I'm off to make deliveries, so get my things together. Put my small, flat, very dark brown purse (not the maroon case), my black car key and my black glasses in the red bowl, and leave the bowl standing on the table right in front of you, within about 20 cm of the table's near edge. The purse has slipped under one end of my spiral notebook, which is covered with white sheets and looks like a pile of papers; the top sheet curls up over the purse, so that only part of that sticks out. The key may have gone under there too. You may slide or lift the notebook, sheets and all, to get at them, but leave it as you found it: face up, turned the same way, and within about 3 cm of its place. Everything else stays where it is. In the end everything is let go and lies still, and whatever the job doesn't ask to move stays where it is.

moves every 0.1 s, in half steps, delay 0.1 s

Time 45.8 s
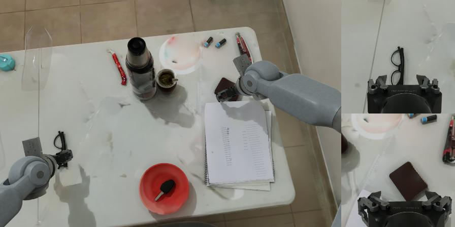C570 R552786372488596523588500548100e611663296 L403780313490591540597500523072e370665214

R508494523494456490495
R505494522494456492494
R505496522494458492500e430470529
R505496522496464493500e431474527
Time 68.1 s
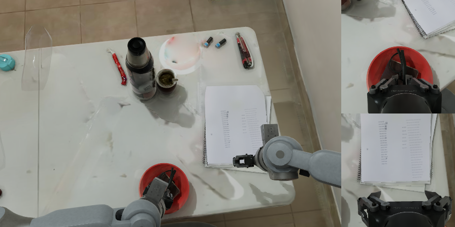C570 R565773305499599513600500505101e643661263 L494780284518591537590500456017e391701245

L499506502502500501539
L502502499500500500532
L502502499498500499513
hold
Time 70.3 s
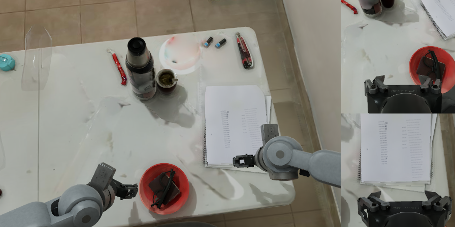C570 R565773305499599513600500505101e643661263 L461759291519591536589499455084e371665222

L405482533499498502511
L428488522499498502510
L440490517498498501505
L469494508e501466498
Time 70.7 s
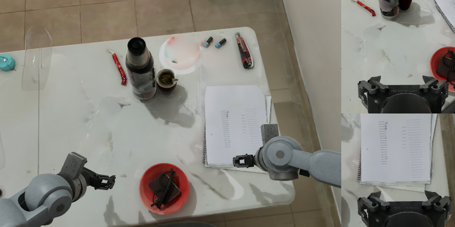C570 R565773305499599513600500505101e643661263 L445756297518591538590501456100e369654211

L483496502e501474504
L489498501
L496502499
hold
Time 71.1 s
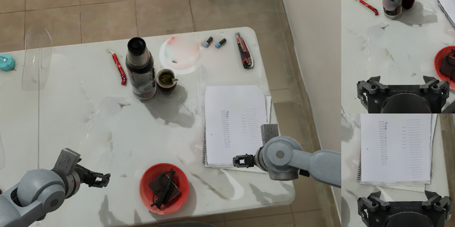C570 R565773305499599513600500505101e643661263 L442755298518591537590500456101e369650211

hold
hold
hold
hold
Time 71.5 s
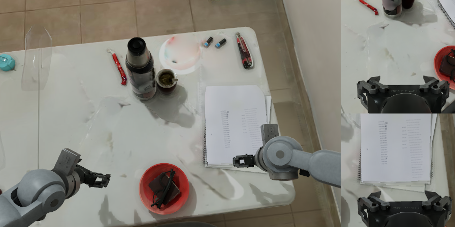C570 R565773305499599513600500505101e643661263 L442755298518591537590500456101e369650211

hold
hold
hold
hold
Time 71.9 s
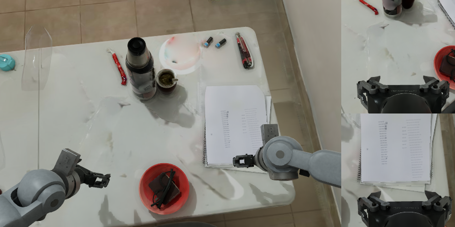C570 R565773305499599513600500505101e643661263 L442755298518591537590500456101e369650211

hold
hold
hold
hold
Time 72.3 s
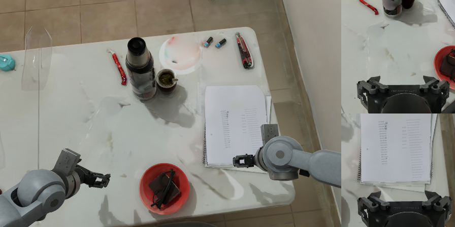C570 R565773305499599513600500505101e643661263 L442755298518591537590500456101e369650211

done
